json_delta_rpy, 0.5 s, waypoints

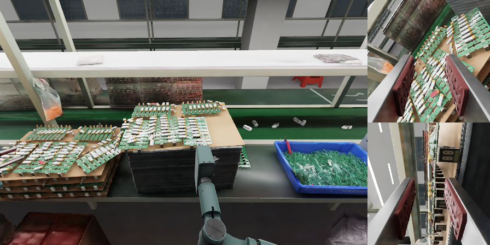R 629 -49 284, 100 6 1, 1 1 -100, 23. L 540 518 343, 91 -26 -33, -42 -58 -69, 24. Base. Camera 157 1 715, 83 1 -56, 0 -100 -1

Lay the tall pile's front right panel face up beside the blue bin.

{"right": {"position": {"x": 36.8, "y": -0.3, "z": -1.6}, "rotation": {"roll": -0.1, "pitch": 0.0, "yaw": -0.1}}, "left": {"position": {"x": -0.1, "y": -0.1, "z": 0.2}, "rotation": {"roll": 0.1, "pitch": 0.0, "yaw": 0.0}}, "base": {"forward": -0.2, "left": 0.2, "turn_left": 0.0}}
